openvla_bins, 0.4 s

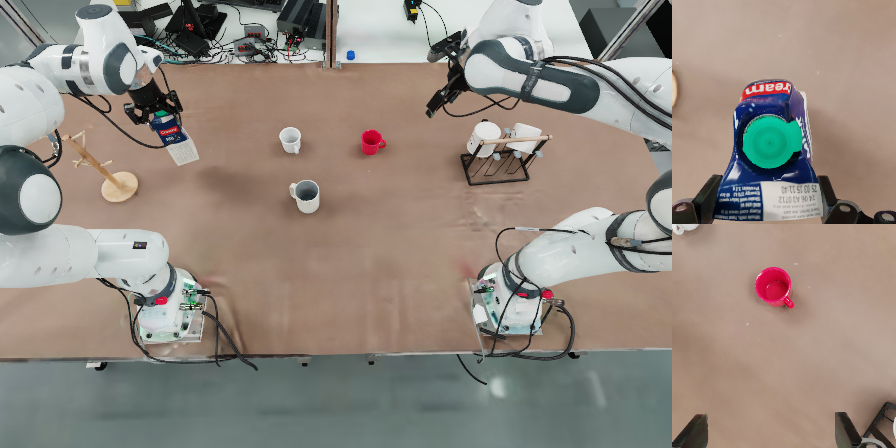R 292 -327 1001, -20 32 93, 74 -57 36, 85. L -503 -294 1047, -2 41 91, 91 -37 18, 66. Camera 1127, 1 -41 -91

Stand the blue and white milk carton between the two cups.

128 128 128 128 128 128 255 130 128 128 128 128 128 198
